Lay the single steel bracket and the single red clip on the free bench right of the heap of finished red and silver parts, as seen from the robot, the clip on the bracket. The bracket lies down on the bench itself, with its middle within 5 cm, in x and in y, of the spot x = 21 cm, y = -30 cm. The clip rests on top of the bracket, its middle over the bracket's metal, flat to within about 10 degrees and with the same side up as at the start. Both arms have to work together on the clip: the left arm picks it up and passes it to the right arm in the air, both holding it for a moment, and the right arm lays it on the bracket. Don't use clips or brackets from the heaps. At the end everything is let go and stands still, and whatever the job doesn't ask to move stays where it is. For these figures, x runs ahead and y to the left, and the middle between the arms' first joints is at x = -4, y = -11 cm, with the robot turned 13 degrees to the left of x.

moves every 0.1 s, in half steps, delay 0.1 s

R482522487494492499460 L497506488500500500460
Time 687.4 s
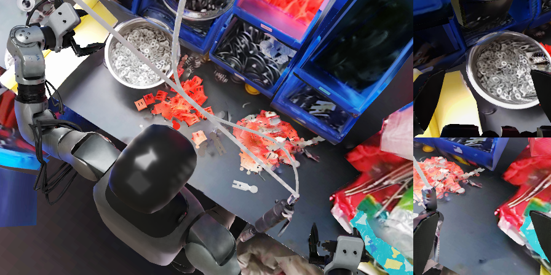C582 R566782243508558581599505487082e518765197 L434784358573557538548496412082e405774298

R465544475486482497460 L495514474499500503460
R452560466481474496465 L495516466501502502474
R449560469480470494484e467484481 L496512464502502503493e483498459
R447560470481470493494e468478480 L495512466e481494455
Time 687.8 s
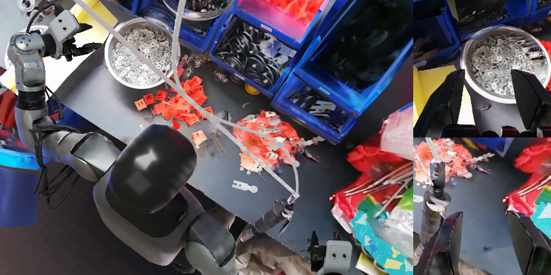C582 R560790239501564577600503496036e515766195 L433787354573558537548495412043e405776295

R448556471484472494500 L499510465
R445548485488468493500 L500508467
R437552483484468494500 L497512462503502501500
R441548486483470496500e480474487 L496512464e490494459
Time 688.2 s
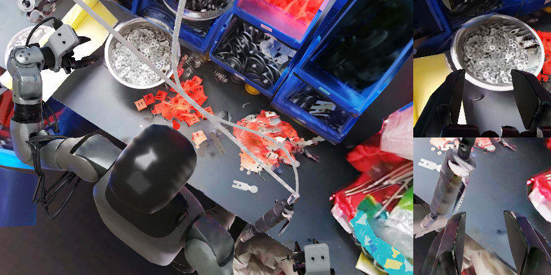C582 R552799234492571570599500512033e509763193 L432791348573558537548496412043e403776287

R435542494486468497500e481464486 L498514463502502503500e489490457
R430538502488464496500 L500516462
R435530510493468497500 L501512468503502501500
R434532512490466495500 L502518466
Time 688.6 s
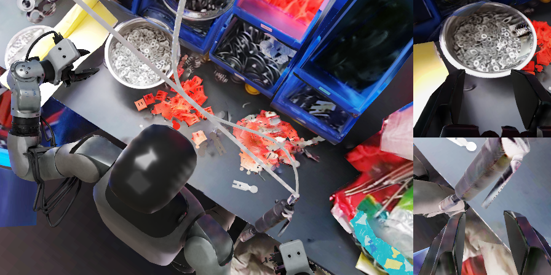C582 R541806232481577561595499530033e506759191 L431794341572559537548497412043e402776279

R428534518487464494500e494476494 L503524460499502503500
R443524515491472497500e498474494 L501522468e499494465
R446522523490468495500 L506526468499504506500e499492465
R448524533490464492500 L509532466499504506500
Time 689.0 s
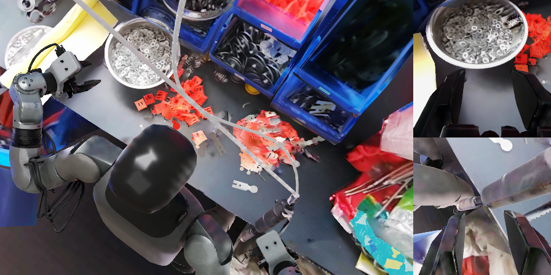C582 R531811235474582551588498547033e505757190 L431798336571560536547497412043e403777273

R445526540484458489500 L519538459
R450524544484458489500 L520544461499502506500
R458522546482458487500 L523548466500502507500
R462520548482458487500 L527548468500502507500
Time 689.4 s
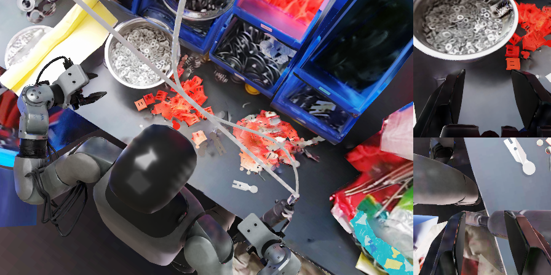C582 R524815243470588537573497568033e511758192 L435804330571561535546497411043e405778267

R466520550482460487500 L529548472500502507500
R467522549482462487500 L533548474498504508500
R475526549481462489500 L534548476497504507500
R480526543482464490500 L533546477499502506500
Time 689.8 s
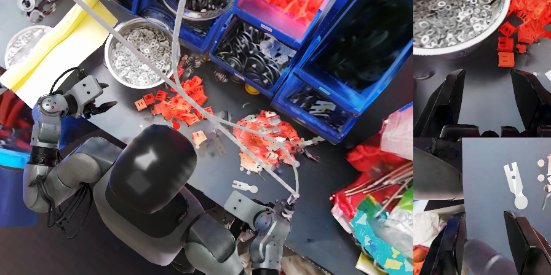C582 R521817255472593523553495585033e524763200 L440812326569563534546498411043e408780263

R482524524482474495500 L524532482
R489526509483482496500 L519524485
R499520513488486496500 L516518488499502503500
R505516518492486495500e525504539 L514516489
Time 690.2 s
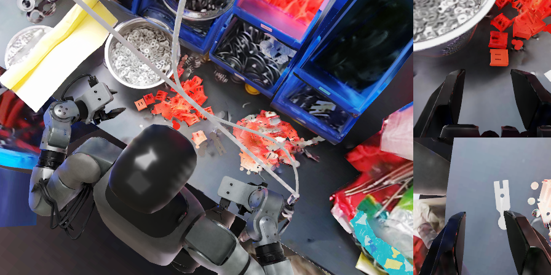C582 R520820262474596513539498592033e533769211 L444818323568565534545499411043e410781261

R504514514493488497500e523496533 L511514491
R500512507494490499500 L509510492
R496510505496492500500 L506508491
R498506508497492499500 L506510491
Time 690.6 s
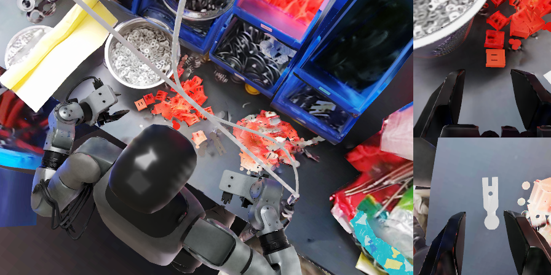C582 R522822266477597509533499595033e536770217 L446820322568565534545499411043e411782260

R498506511497492499500 L506510491
R500506512497492499500e514492522 L506510491
R501506509497492499500e516488521 L505508492497500502500
R498504504 L503506493
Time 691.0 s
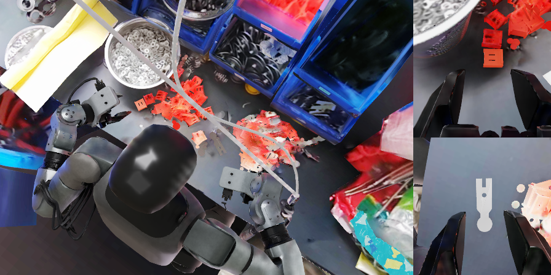C582 R523823268478597507529499596033e538770220 L446821322568565534545499411043e411782260

R492504498 L501504494
R494500499 L504502495
R496500500 L504500495
L501500494
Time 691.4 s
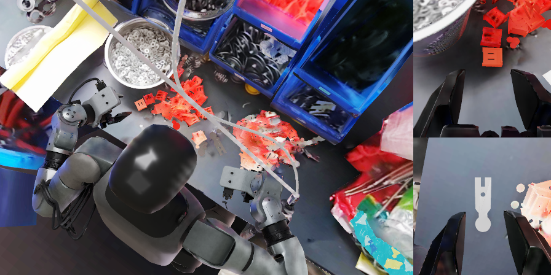C582 R523823268478597506528501596033e539769221 L447822322567566533545499411043e411782260

hold
hold
hold
hold
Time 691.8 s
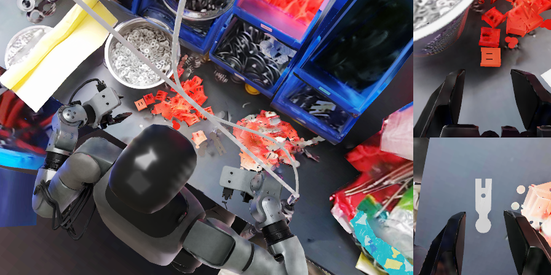C582 R522823268478597505527501596033e539769222 L447822321567566533545499411043e411782260

R500502500 L503504501
R500506500 L507508503
R500510500 L509510503
R499514498 L511512502
R499514498 L509514503
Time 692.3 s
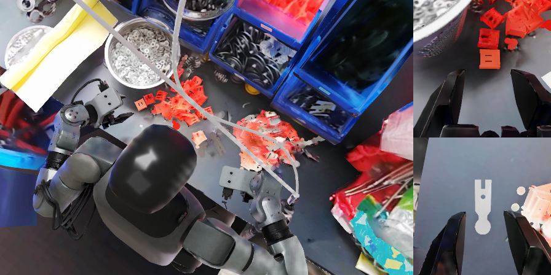C582 R522824268477597506527501596033e539769222 L448822321567566533544499410043e412783260

R502510499e505494504 L507510503
R502510499499498498500e505492504 L507510503
R501510497 L508510502
R500514496 L511512502
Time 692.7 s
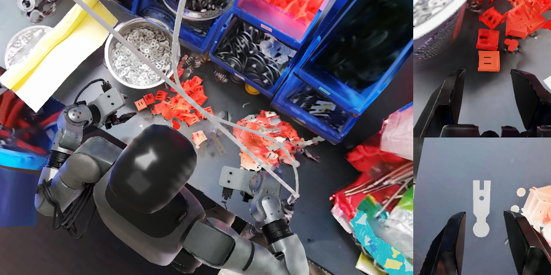C582 R522825268478597506526500597033e539769222 L450824322567567533545499410043e412784261

R502512499 L509514503
R502512499 L509514503
R502508499 L507512503
R502510499 L508510502
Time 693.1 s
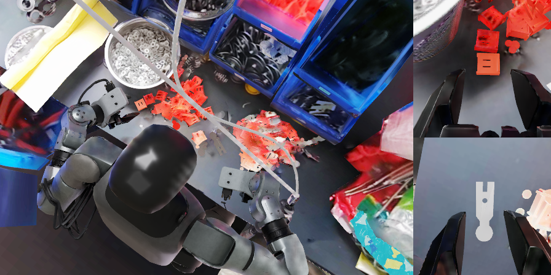C582 R522827268477597505526501596033e539769223 L451826322567567533545499411043e413785261

R500514500 L509512503
R500518500 L509512503
R502516499 L508514505
R504512500 L507514503
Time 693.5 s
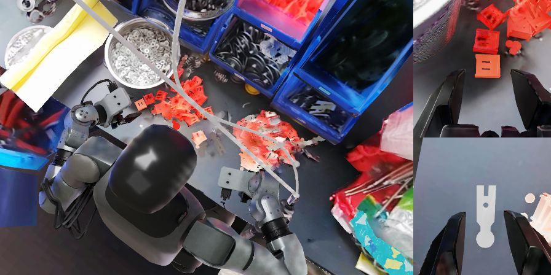C582 R521829268476597505527502596033e539770223 L452828322567567533545499411043e414786262

R504510500 L507514503
R504510500 L506510501
R503510498 L504506502
R502510499 L504502502
